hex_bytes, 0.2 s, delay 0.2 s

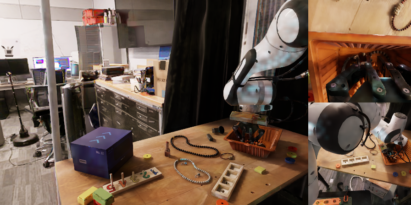R 413 433 852, 1 100 0, -82 1 57, 15. Camera 466, -1 25 97, 100 3 0

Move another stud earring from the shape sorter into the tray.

89A8066CA7F981174DD19
